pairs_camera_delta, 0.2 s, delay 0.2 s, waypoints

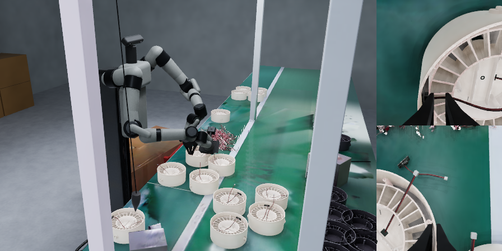R 123 144 1877, 16 43 89, 97 9 -21, 4. L 13 149 1860, 5 92 38, 82 -26 51, 10. Camera 845, 0 -94 -34

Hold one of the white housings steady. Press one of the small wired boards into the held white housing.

R: position x=+0 y=+0 z=+0 rotation rx=-0.1 ry=+0.1 rz=+0.4 grip=-4 | L: position x=+0 y=-18 z=-9 rotation rx=-2.5 ry=-0.5 rz=+2.8 grip=+1
